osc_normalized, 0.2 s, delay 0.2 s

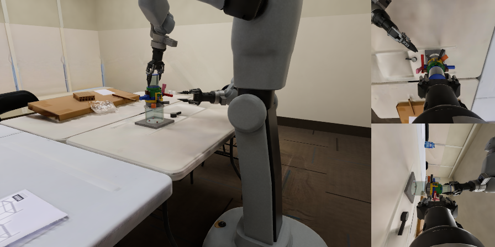R 421 -93 142, 74 67 7, -11 1 99, 31. L 519 2 211, 26 -2 -97, 6 100 0, 61. Camera -246 975 371, 49 -82 -29, -86 -51 0

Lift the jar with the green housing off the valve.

[0.000, 0.000, 0.000, 0.000, 0.000, 0.000, 0.37, 0.001, 0.001, 0.016, -0.005, -0.003, 0.002, 0.59]
